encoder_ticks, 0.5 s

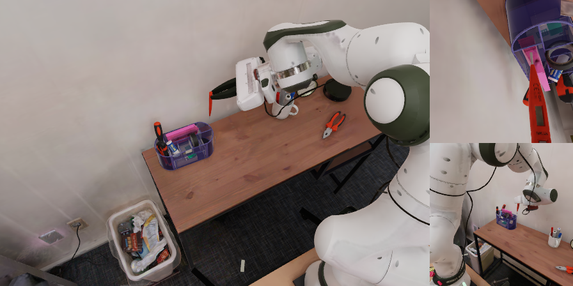R joints -49 20 38 -120 69 126 101, 629 41 264, 39 79 -47, -87 49 10, 17. Camera 41 357 1031, 47 -25 -85, -47 -88 0
1485,2277,2486,681,2836,3479,3199,17

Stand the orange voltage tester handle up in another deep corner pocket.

1493,2314,2490,679,2878,3510,3192,0
